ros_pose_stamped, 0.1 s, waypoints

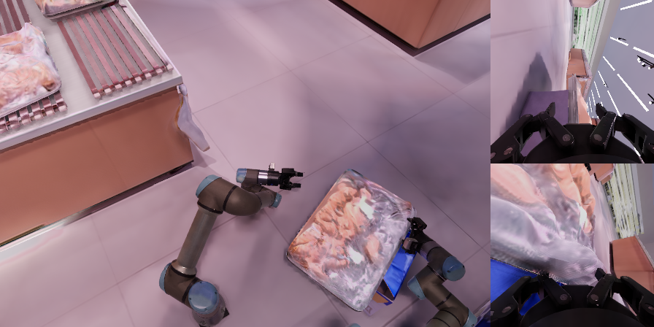R 881 94 243, 31 76 -57, 49 39 78, 88. L 668 539 208, 80 -60 0, 4 5 100, 87. Camera -21 -76 1600, 30 50 -82, 85 -52 -1
right_pose: {position: {x: 0.8809, y: 0.0936, z: 0.2432}, orientation: {x: 0.305, y: 0.833, z: 0.461, w: 0.019}}
right_gripper: {position: 0.0876}
left_pose: {position: {x: 0.6678, y: 0.5385, z: 0.2082}, orientation: {x: 0.621, y: 0.336, z: 0.297, w: 0.643}}
left_gripper: {position: 0.0874}

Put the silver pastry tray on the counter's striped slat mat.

right_pose: {position: {x: 0.8748, y: 0.1190, z: 0.2432}, orientation: {x: 0.302, y: 0.835, z: 0.459, w: 0.019}}
left_pose: {position: {x: 0.6681, y: 0.5375, z: 0.2084}, orientation: {x: 0.622, y: 0.334, z: 0.297, w: 0.643}}
